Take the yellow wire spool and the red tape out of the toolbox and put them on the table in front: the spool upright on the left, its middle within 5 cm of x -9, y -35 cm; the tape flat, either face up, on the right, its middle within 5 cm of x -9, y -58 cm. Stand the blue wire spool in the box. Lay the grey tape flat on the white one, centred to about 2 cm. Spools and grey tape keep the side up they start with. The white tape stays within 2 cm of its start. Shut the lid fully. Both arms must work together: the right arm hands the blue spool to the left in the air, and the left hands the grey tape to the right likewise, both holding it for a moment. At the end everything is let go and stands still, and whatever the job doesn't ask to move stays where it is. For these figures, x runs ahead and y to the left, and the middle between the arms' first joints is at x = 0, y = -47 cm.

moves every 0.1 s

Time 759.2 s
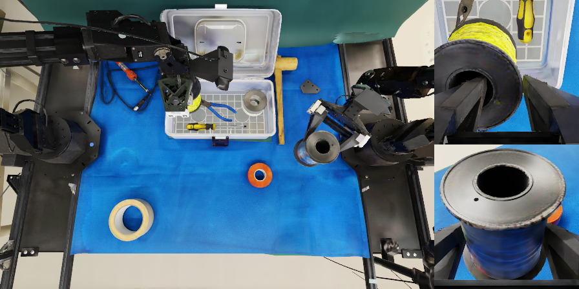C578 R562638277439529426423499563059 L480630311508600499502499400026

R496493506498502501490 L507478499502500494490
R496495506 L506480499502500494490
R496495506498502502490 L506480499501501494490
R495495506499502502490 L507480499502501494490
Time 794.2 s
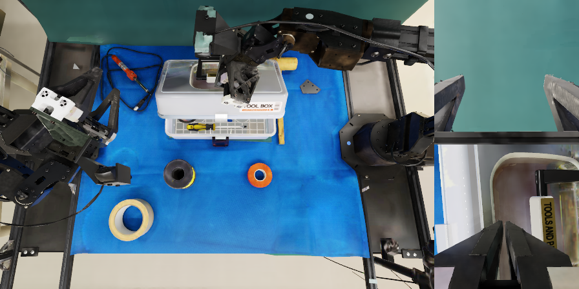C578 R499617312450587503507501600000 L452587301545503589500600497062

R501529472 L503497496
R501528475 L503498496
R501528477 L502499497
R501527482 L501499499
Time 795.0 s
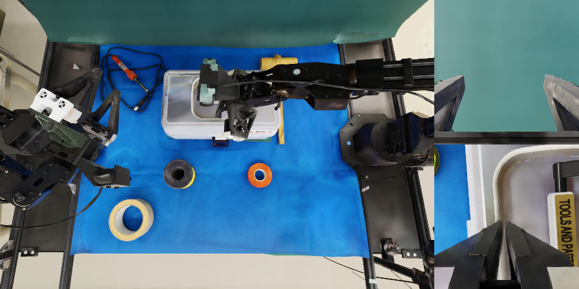C578 R499632298449586503506500600000 L453587300546503589501600496062

R501513501
R501512501500501497500
R501511501500500497500
R501511501500500497500
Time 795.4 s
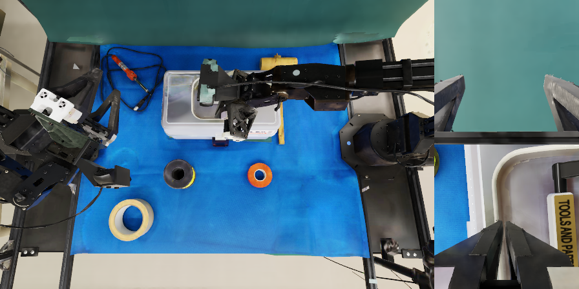C578 R499632298448586503507500600000 L453587300546503589500600496062

R501511502500500497500
R502499501500500497500
R503486502
R509479502500500498516
R512473503500500500516
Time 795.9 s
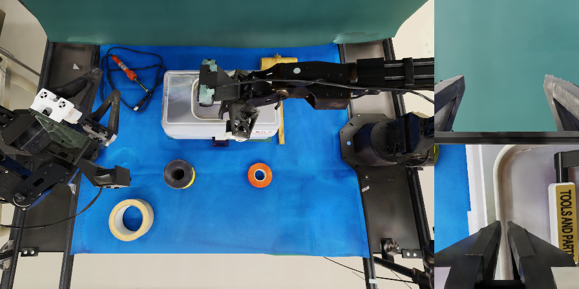C578 R501631298453588502506501600008 L453587300546503589500600496062

R514466504500500503525
R517466505500501503514
R519468506501501502521
R521471506501500501515
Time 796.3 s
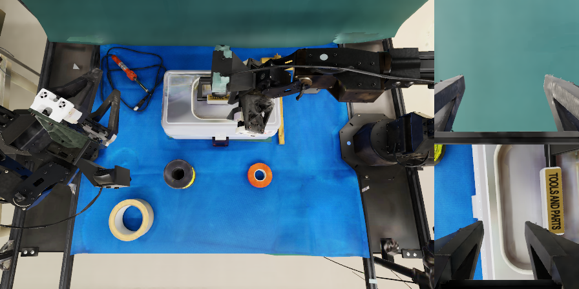C578 R507622298452588502506501600036 L453587300546503589500600496062

R521473506501500501522
R522472505500501502514
R521475505500501501516
R520477505500500501510
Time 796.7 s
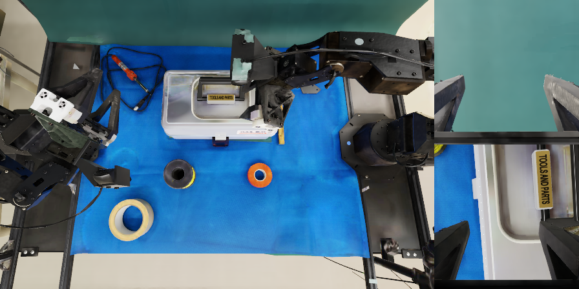C578 R514614299452587502506501600059 L453587300546503589500600496062

R517480505500500501506
R511486504
R509488503
R508489503
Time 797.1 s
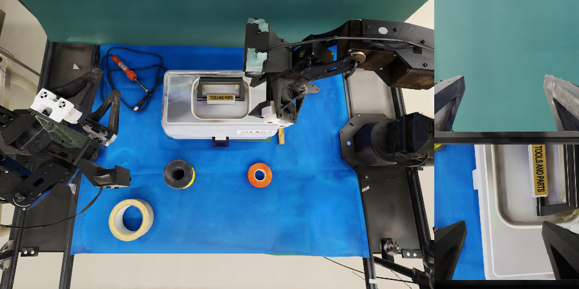C578 R517610299451587502506501600062 L453587300546503589500600496062

R508489503
R508490504
R507490504
R507490503
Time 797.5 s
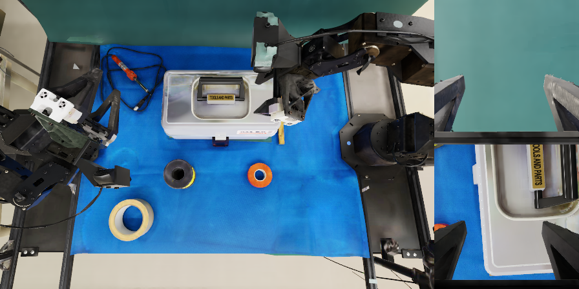C578 R520607300451587502506501600062 L453587300546503589500600496062

R507491503
R504492503
R502495503
R501496503
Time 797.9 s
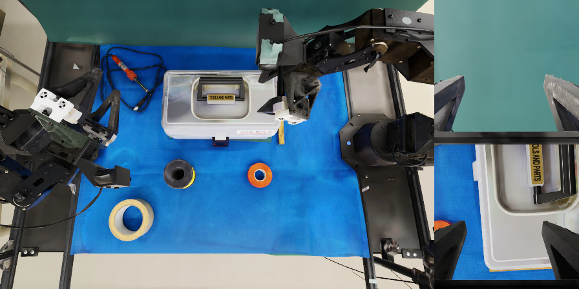C578 R521606300452587502506501600062 L453587300546503589500600496062

R500496503
R500496502
R501496502
R500496502
R500497501
R499497501
